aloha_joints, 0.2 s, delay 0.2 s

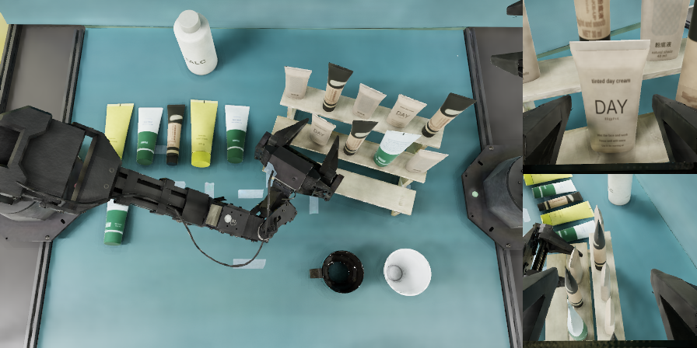R joints -24 -54 27 0 58 0, 90 -254 404, 33 80 -50, 92 -39 0, 62. L joints -13 37 4 98 70 -131, 88 -82 124, 85 -52 -13, -52 -85 -1, 56. Camera -173 -2 778, 27 3 -96, 2 -100 -3
[-0.223, 0.645, 0.078, 1.706, 1.217, -2.286, 0.90, -0.418, -0.950, 0.469, 0.003, 1.009, 0.004, 1.00]

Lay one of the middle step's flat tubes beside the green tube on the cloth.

[-0.224, 0.653, 0.077, 1.704, 1.216, -2.291, 0.90, -0.418, -0.950, 0.469, 0.003, 1.009, 0.004, 1.00]
